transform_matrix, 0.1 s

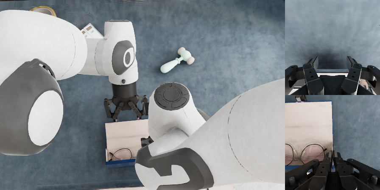R 314 -89 67, 0 -1 -100, 0 -100 1, 3. L 421 7 30, -58 0 -82, -1 -100 0, 60. Camera 62 -5 865, 48 -5 -88, -10 -99 0
right matrix: 1.000 0.001 0.001 0.314 0.001 -1.000 -0.006 -0.089 0.001 0.006 -1.000 0.067; gripper: 0.003
left matrix: 0.818 -0.005 -0.576 0.421 -0.006 -1.000 0.000 0.007 -0.576 0.003 -0.818 0.030; gripper: 0.060

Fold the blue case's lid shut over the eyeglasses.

right matrix: 1.000 0.000 0.003 0.314 0.000 -1.000 -0.005 -0.089 0.003 0.005 -1.000 0.056; gripper: 0.000
left matrix: 0.817 -0.004 -0.576 0.416 -0.006 -1.000 -0.002 0.007 -0.576 0.005 -0.817 0.031
